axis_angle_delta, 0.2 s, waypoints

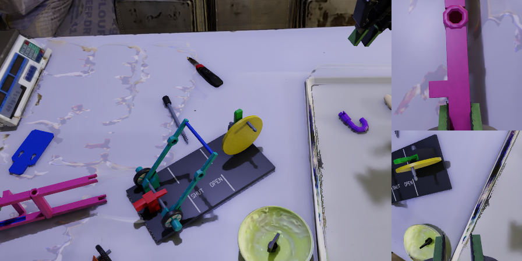R 626 -201 340, -3 41 -91, 36 -84 -40, 24. L 365 568 103, 16 -44 -88, -94 -35 0, 19. Camera -8 13 846, 62 13 -78, 9 -99 -9

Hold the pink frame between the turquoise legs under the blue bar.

right position: -2.3 4.2 0.5; rotation: -0.08 0.31 -0.95 6.0; gripper: 3.3
left position: 0.0 -0.9 4.0; rotation: 0.61 -0.34 -0.72 0.7; gripper: 0.0
